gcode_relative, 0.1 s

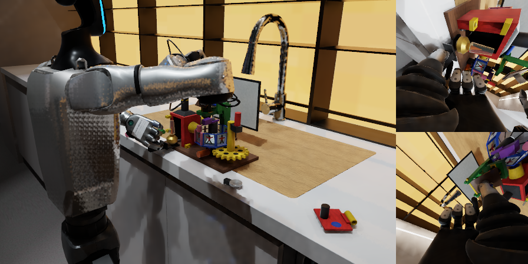R 335 -13 212, 69 0 -73, -52 -70 -49, 25, tips -6 -76 142, -4 -116 143, 3 -82 91, 19 -84 92, 32 -91 85. L 264 96 26, 69 0 -73, 1 -100 0, 14, tips -1 88 136, -1 117 138, 6 89 85, 19 95 85, 32 100 78. Camera -221 -670 378, 60 73 -33, 77 -64 0

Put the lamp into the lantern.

T1 G91 G1 X0.0 Y0.0 Z0.0 A0.0 B0.0 C0.0 S27.7
T2 G91 G1 X1.9 Y-0.2 Z-0.3 A0.0 B0.0 C0.0 S0.0
